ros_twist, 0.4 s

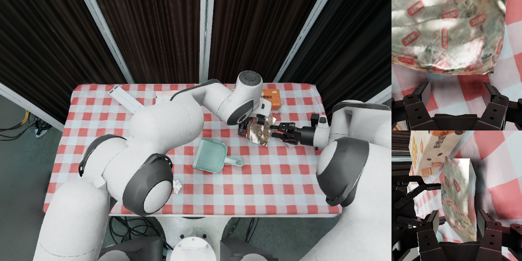R 532 -368 46, 34 80 -49, -21 -44 -87, 50. L 568 -246 22, -5 -13 -99, -95 30 1, 65. Camera 181 -47 886, 39 1 -92, 2 -100 -1

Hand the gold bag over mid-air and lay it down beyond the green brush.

right_twist: {linear: {x: 0.000, y: 0.002, z: 0.000}, angular: {x: 0.00, y: 0.00, z: 0.00}}
right_gripper: {position: 0.050}
left_twist: {linear: {x: -0.026, y: -0.062, z: -0.001}, angular: {x: -0.02, y: 0.00, z: 0.00}}
left_gripper: {position: 0.065}
